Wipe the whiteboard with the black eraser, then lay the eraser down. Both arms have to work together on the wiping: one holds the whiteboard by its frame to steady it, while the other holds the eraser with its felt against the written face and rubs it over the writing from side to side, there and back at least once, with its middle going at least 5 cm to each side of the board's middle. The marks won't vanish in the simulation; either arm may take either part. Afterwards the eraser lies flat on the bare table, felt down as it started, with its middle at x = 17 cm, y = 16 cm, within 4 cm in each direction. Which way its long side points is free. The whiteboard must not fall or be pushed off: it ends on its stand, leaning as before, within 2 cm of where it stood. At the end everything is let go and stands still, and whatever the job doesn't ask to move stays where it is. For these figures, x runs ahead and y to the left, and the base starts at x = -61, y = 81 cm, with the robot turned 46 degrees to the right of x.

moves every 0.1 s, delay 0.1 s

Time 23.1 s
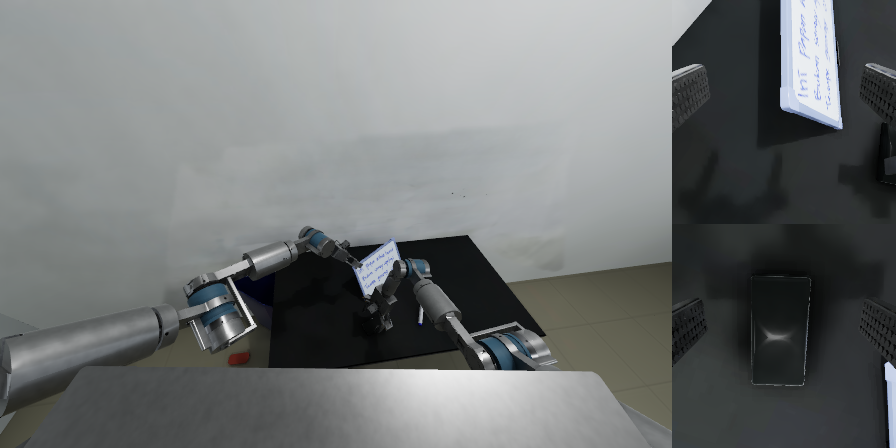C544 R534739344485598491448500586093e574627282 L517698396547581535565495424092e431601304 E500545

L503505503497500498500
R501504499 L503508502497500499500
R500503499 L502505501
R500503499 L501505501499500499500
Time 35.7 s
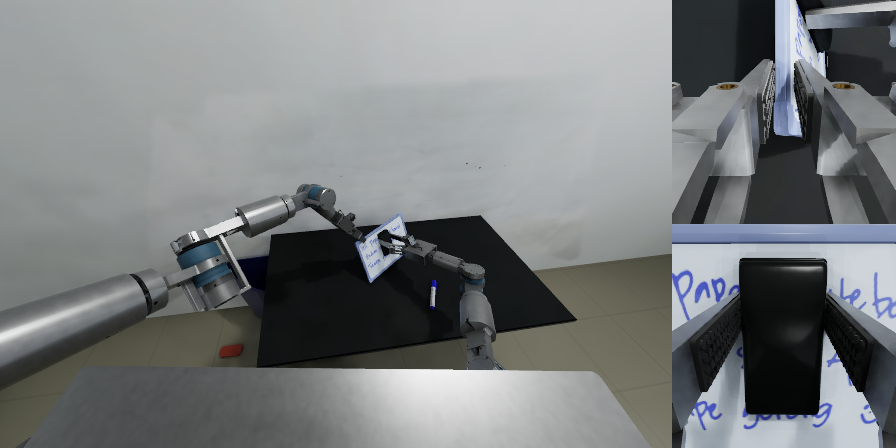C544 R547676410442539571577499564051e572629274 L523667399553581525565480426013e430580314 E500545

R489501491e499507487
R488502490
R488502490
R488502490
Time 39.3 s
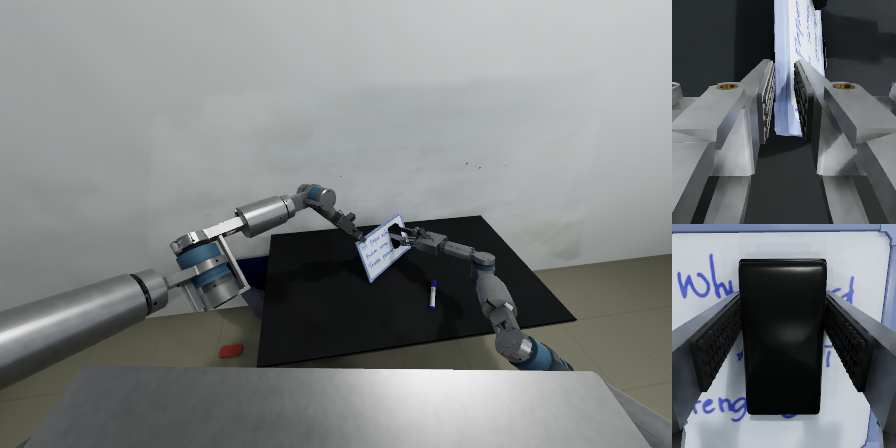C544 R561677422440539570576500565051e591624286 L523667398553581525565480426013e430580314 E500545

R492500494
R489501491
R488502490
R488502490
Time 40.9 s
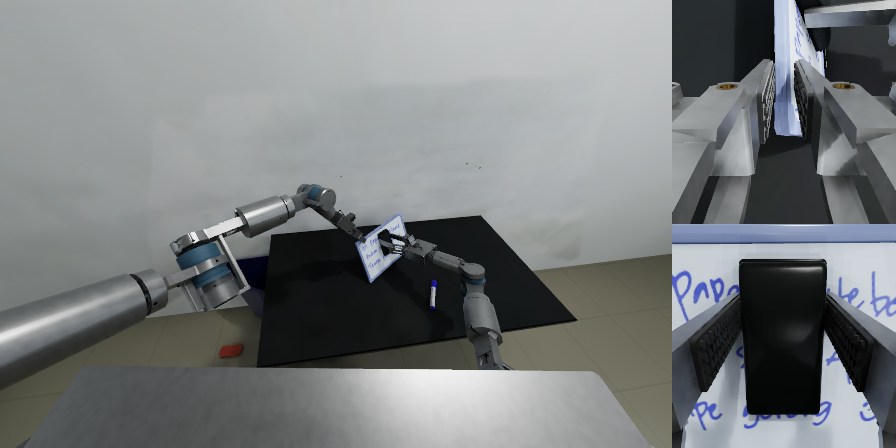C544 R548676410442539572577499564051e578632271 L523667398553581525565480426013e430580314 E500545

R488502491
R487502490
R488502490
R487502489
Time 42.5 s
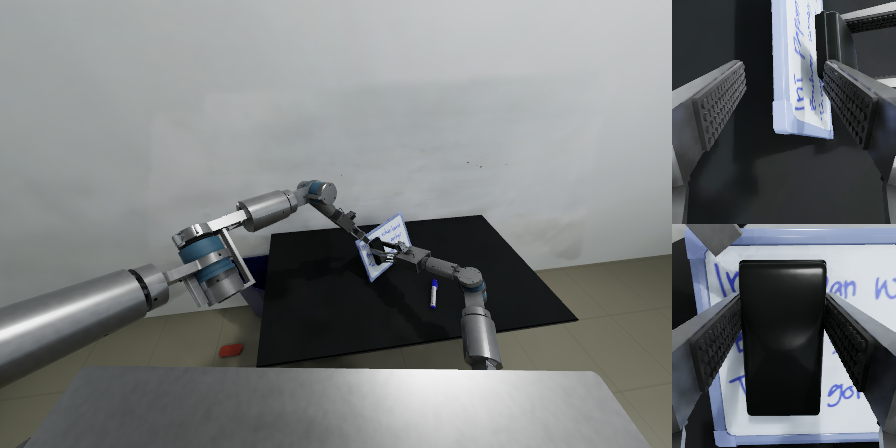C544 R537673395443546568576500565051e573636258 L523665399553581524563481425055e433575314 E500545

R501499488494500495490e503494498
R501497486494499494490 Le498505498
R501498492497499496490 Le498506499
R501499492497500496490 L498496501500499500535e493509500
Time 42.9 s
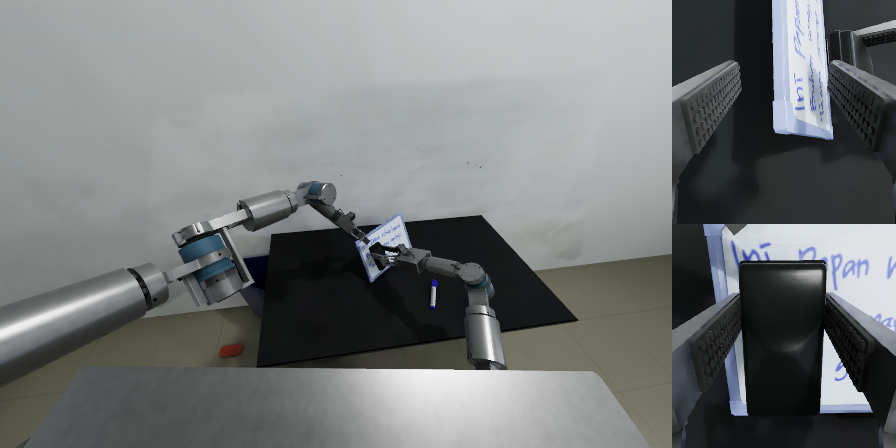C544 R537674390446555564576500565051e575637257 L523666399553581524563481425059e433575314 E500545

R501498488495500495490 L497492499500499500535e486514501
R501498487494499495490 L495493499500500500523
R500498488494499495490 L495494499500500500506e492506500
R500498493497499497490 L497496500
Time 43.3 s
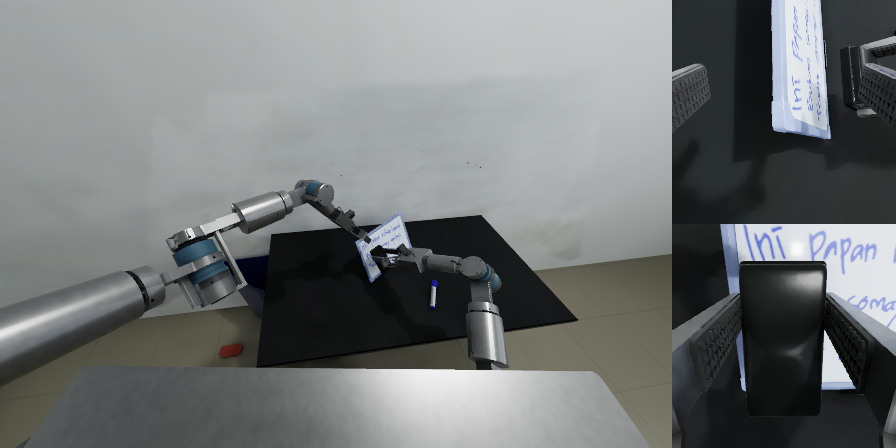C544 R538674385450564559576500565051e575637258 L522663399554581524563481425092e428578315 E500545

R500498494498500497490e507499500 L497496500
R501498491497500496490e507499501 L498494499
R501499491496499496490 L497494499
R501499492496500497490 L497495499
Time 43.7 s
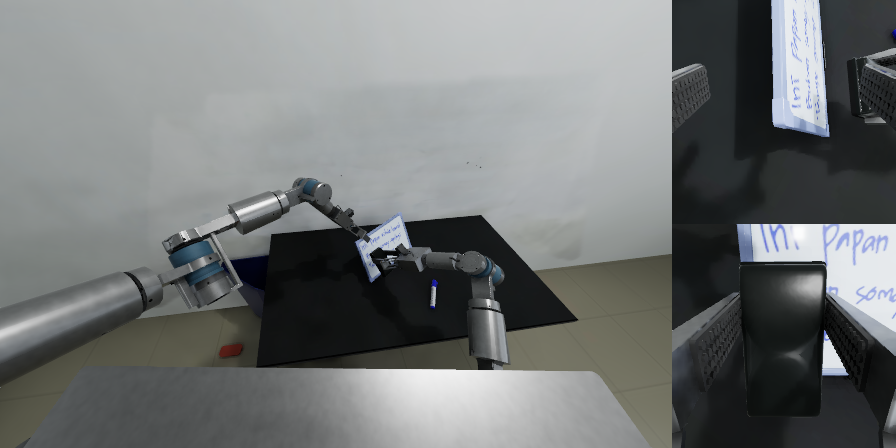C544 R538673382453569555575499566051e576637259 L521661398554581524563481425092e425580315 E500545

R501498493497500497490 L497496500e500502499
R500498493497499497490 L498496500e501502498
R500498495498499498490 L499497499
R500499496498500498490 L499496500
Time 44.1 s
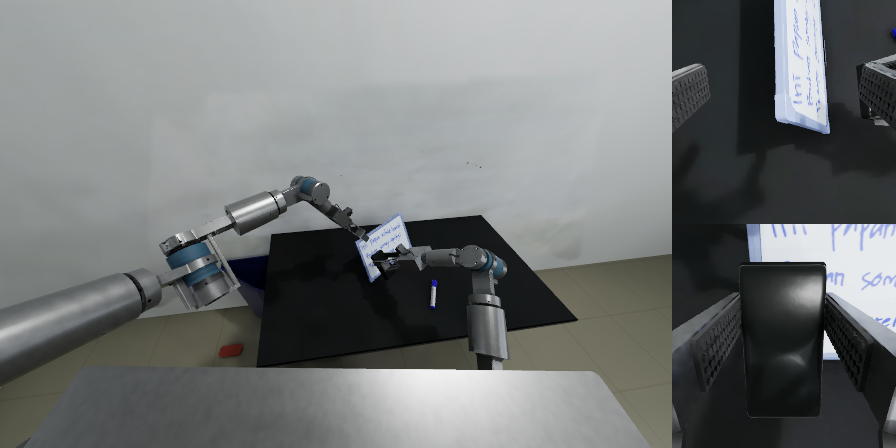C544 R538673379455573551575499566051e576636261 L520660398553581524563481425092e423582315 E500545

R500499496 L498496500
R500498496498500498490 L499497500
R500499495498500498490 L499497500
R500498496499499498490e506498502 L499497500
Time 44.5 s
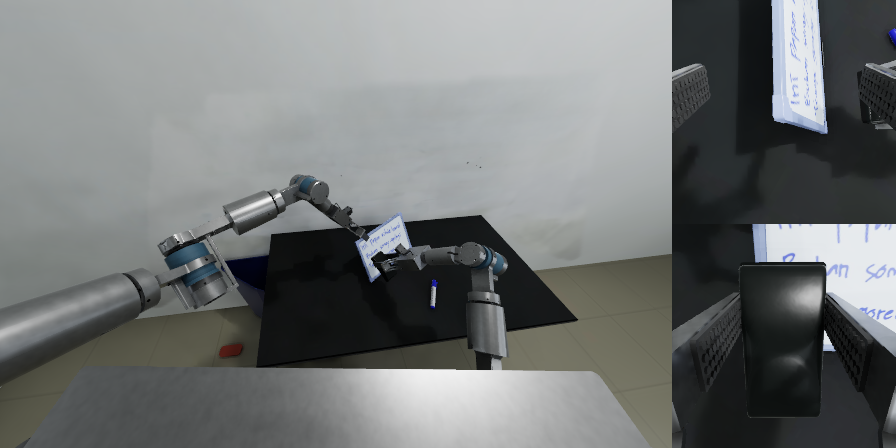C544 R538672377458576549575499566051e575636262 L520659398554581524563481425092e422582316 E500545

R501499496498500498490e506498503 L498497500
R501499497 L499497500
R500499496498500499490 L499497500
R500499496498500498490 L499497499
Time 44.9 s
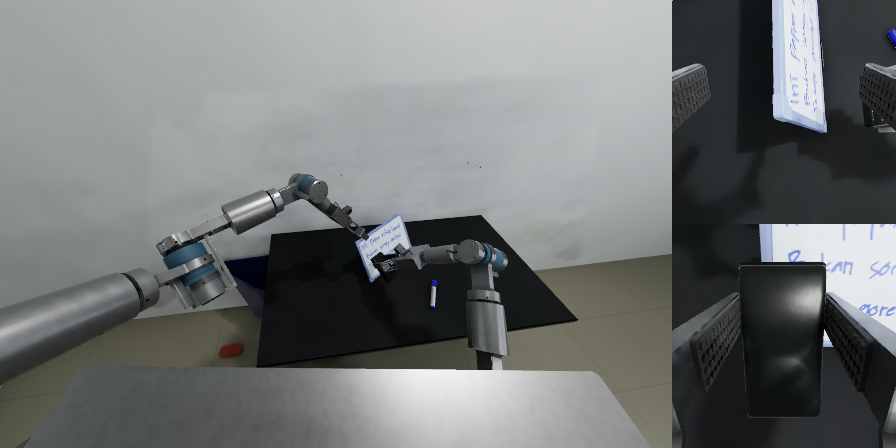C544 R538672375459578547575499566051e576635263 L519658398554581524563481425092e421582316 E500545

R501498497498499498490 L498497500
R501499496 L498497500
R500498496499500498490 L499497500
R500499496 L499498500e503501498
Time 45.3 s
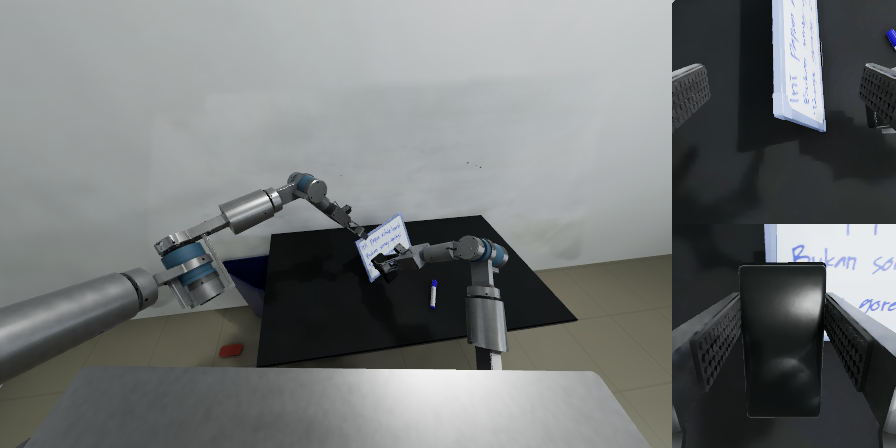C544 R538672374461580545574499567051e576635265 L519657397554581524563481425092e420582316 E500545

hold
hold
hold
hold
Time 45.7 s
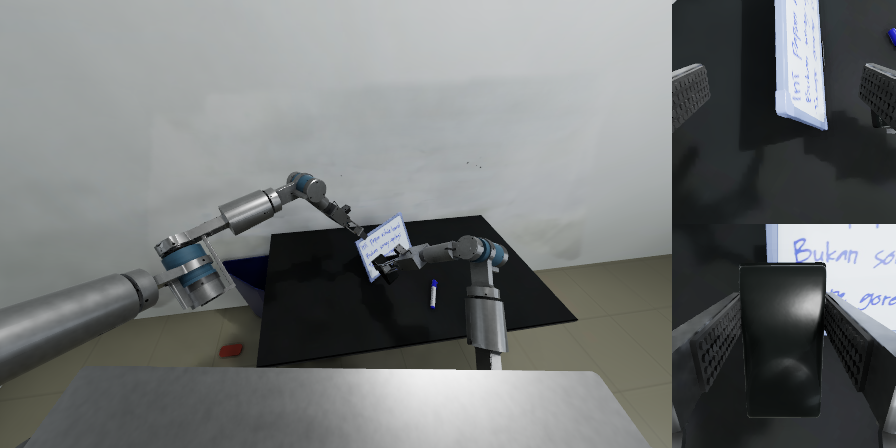C544 R539672373462581545574498567051e576635265 L518657398553581525564481425092e420583316 E500545

R493503499498499500490e499497505
R474511496494498500490e496495511
R455521491491496498490e493492517
R446530485488495495490e490489522
R450537480486496492490e489486526
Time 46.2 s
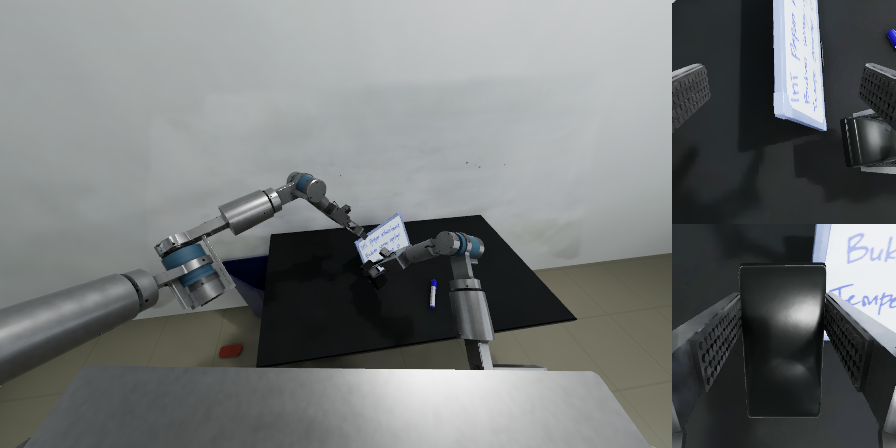C544 R525679369462586533572505569051e574632270 L518657398553581525564481425092e420583316 E500545

R463540478487497488490e490484527
R481540480490498485490e491484525
R497535486492500485490e492485521
R507528491494502487490e493487517
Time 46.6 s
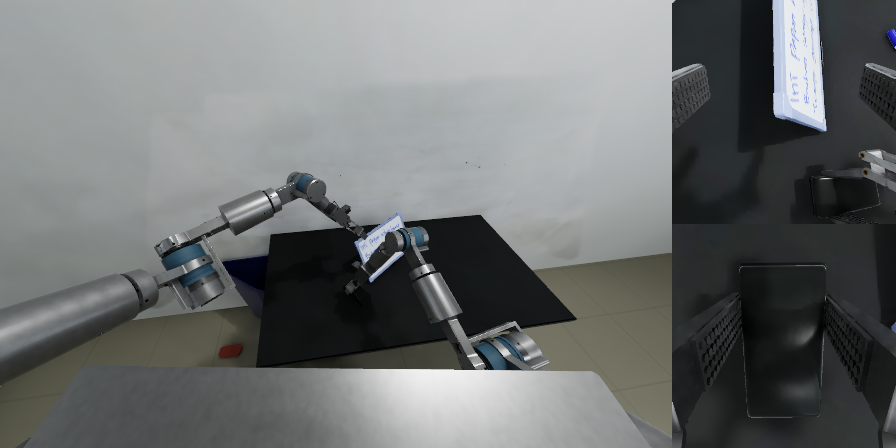C544 R512697360478596515571505570051e570627280 L518657398553581525564481425092e420583316 E500545

R508515497498501492490e497492510
R504504500500500497490e499497503
hold
hold
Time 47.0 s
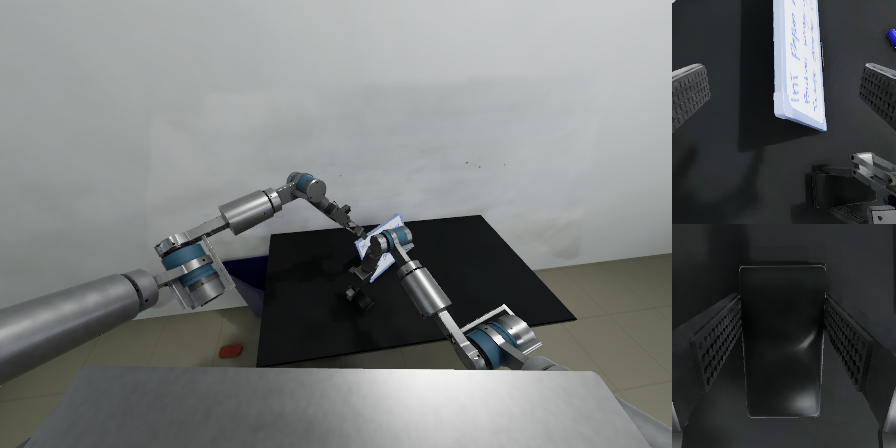C544 R515703358489599512572500569051e568624284 L518657398553581525564481425092e420583316 E500545

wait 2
R500504500
R500508500
R500508500
R500507500
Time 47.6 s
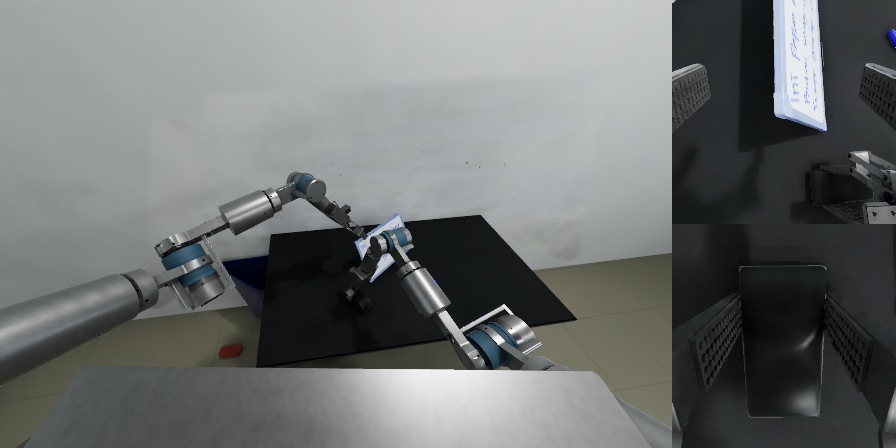C544 R515705359488599512573500569051e568624284 L518657398553581525564481425092e420583316 E500545

R499506500
R500505500
R500505500e505499504
R500505500e506499504
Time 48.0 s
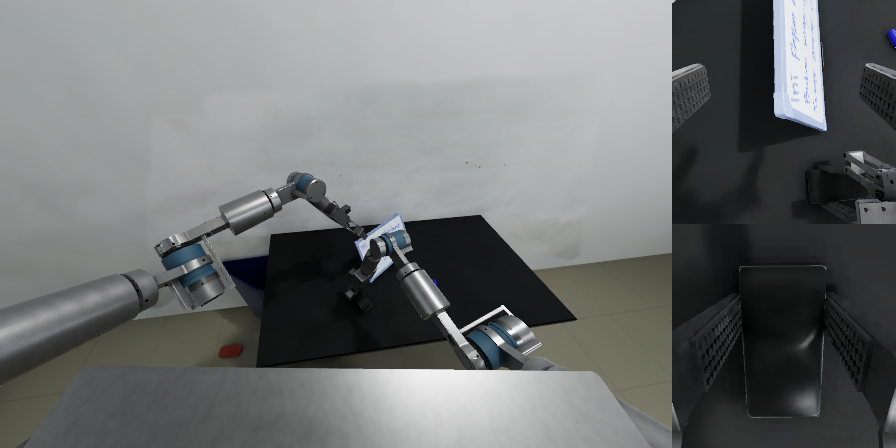C544 R514708358488599512573500569051e568624284 L518657398553581525564481425092e420583316 E500545

R500503500
R500501500500500500522
R501499500500500500522
R501500500500500500519
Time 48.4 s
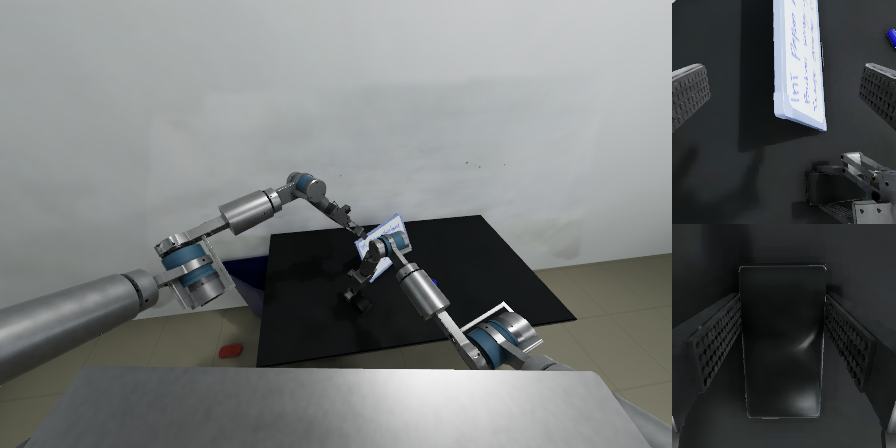C544 R514709358488599512573500569060e569624284 L518657398553581525564481425092e420583316 E500545

R500500500500500500505
hold
hold
hold
R500494500500500500514
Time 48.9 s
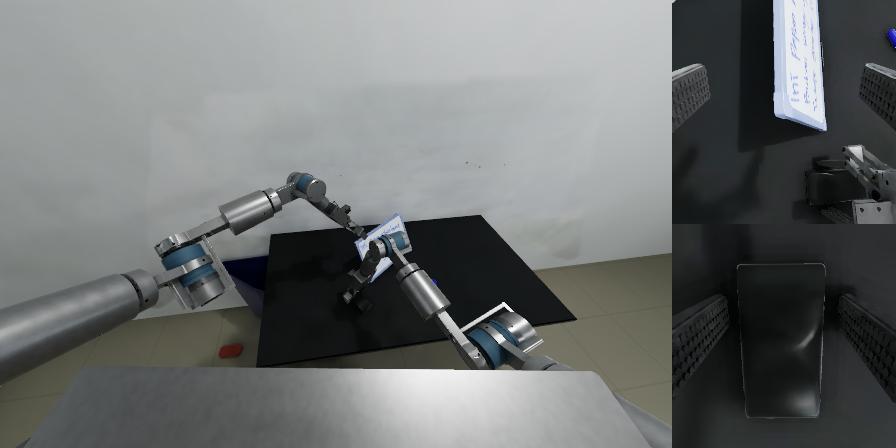C544 R514709358488599512573500569070e570624284 L518657398553581525564481425092e420583316 E500545

R500488500500500500514
R500485500500500500509
R500491500
R500498500
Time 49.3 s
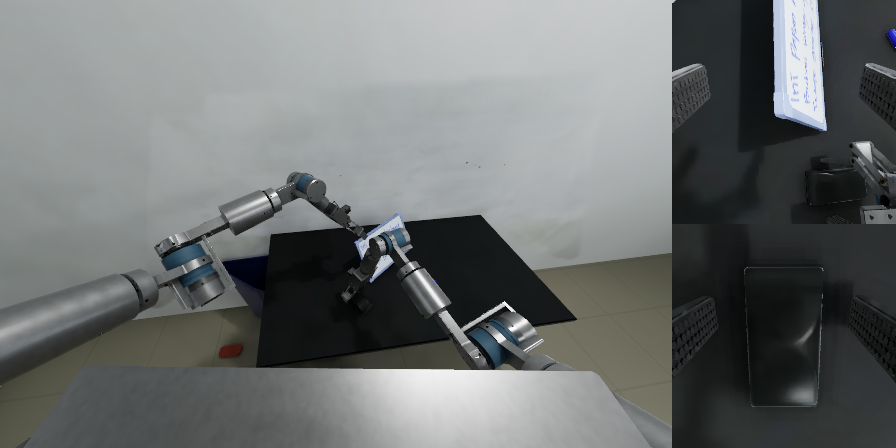C544 R514705358488598513572500569083e570624285 L518657398553581525564481425092e420583316 E500545

hold
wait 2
R500483500e500497504
R502453498e501493508
R503449498e501493509
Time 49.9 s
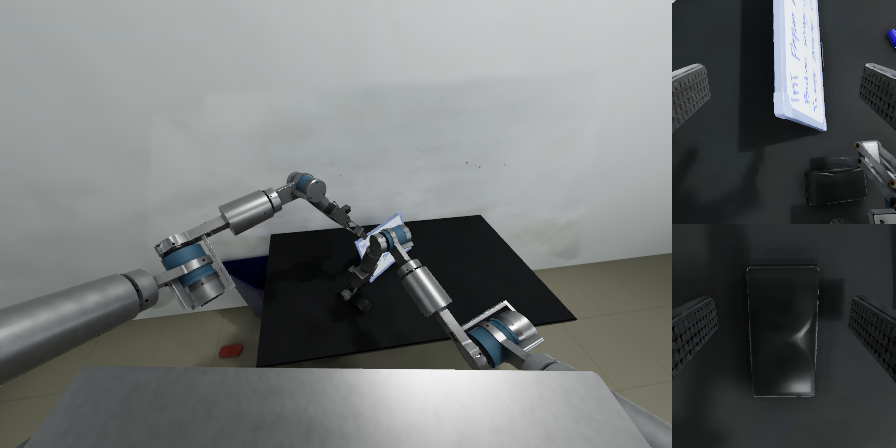C544 R514699358489599513572500569083e570623285 L518657398553581525564481425092e420583316 E500545

R502476499e500495505
R501495499
hold
hold
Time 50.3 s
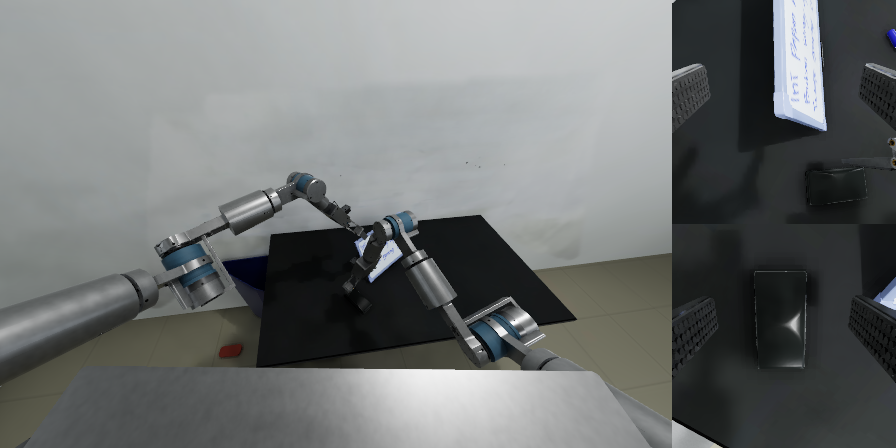C544 R515689358488598513572499569083e570622288 L518657398553581525564481425092e420583316 E500545

hold
hold
hold
hold
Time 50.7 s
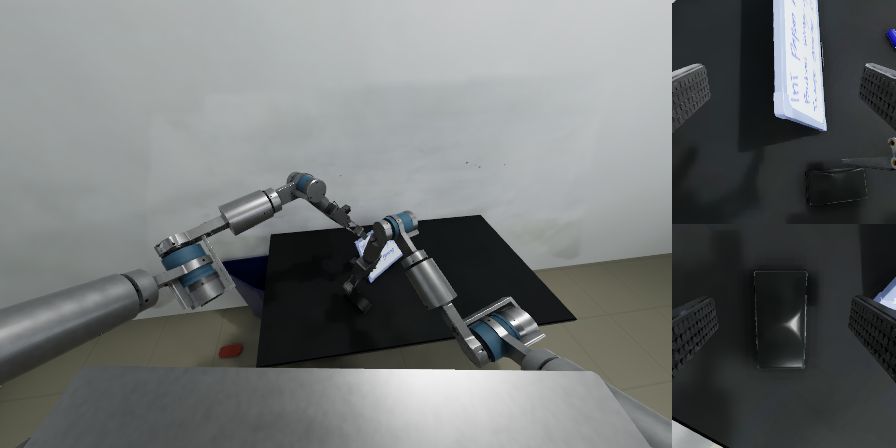C544 R515689358488598513572499569083e570622287 L518657398553581525564481425092e420583316 E500545

hold
hold
hold
hold
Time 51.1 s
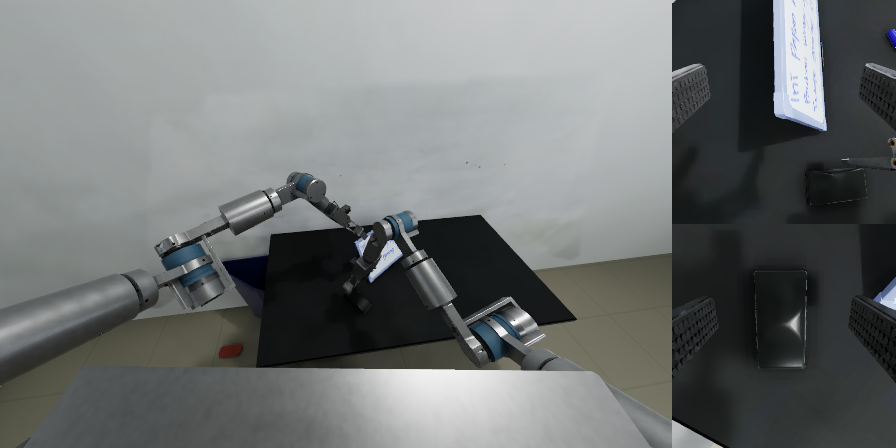C544 R515689358488598513572499569083e570622287 L518657398553581525564481425092e420583316 E500545

hold
hold
hold
hold
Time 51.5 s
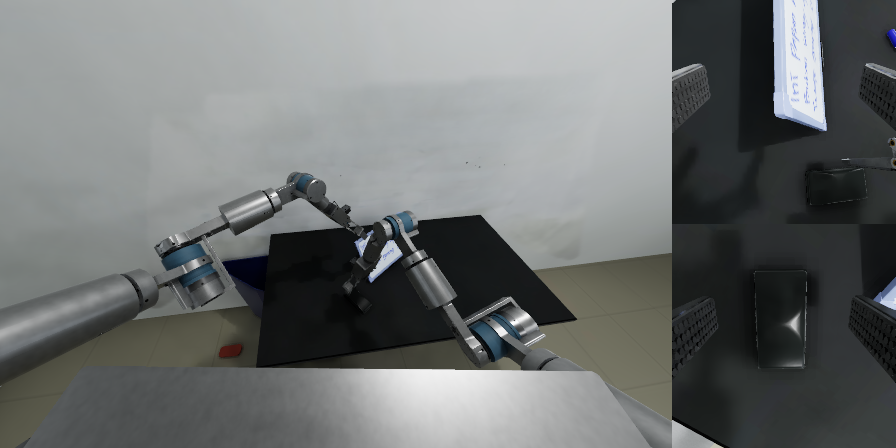C544 R515689358488598513572499569083e570622287 L518657398553581525564481425092e420583316 E500545

done
